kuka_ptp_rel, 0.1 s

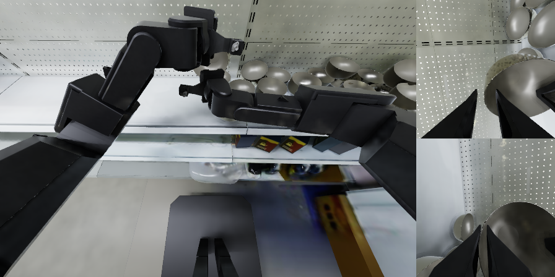R joints -61 21 87 -100 17 -4 61, 631 35 154, 94 30 -15, 18 -7 98, 10. L joints 54 -18 -42 110 -13 -49 -58, 636 17 272, 92 -33 -23, -22 9 -97, 33. Torso joints 60. Base. Camera 217 24 428, 49 0 -87, 0 -100 0

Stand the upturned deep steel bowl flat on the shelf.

R: GRIP(0.0)
L: PTP_REL {A1 0.12, A2 0.12, A3 -0.17, A4 -0.57, A5 -0.40, A6 0.18, A7 0.47}
L: GRIP(33.4)
